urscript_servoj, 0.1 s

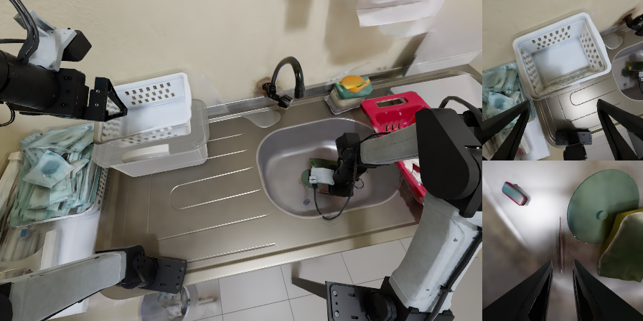R joints 4 128 60 -22 0 -83, 328 -252 38, 0 -1 -100, 100 -5 0, 30. L joints 12 77 99 -85 5 12, 270 321 466, 47 1 -88, -1 -100 -2, 98. Camera 49 3 716, 47 11 -87, 13 -99 -6
servoj([0.0736, 2.2350, 1.0473, -0.3855, 0.0082, -1.4462]) # right
rq_move(177) # right
servoj([0.2170, 1.3367, 1.7359, -1.4869, 0.0885, 0.2146]) # left
rq_move(0) # left

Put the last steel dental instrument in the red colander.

servoj([0.0722, 2.3073, 1.0695, -0.3533, 0.0002, -1.4565]) # right
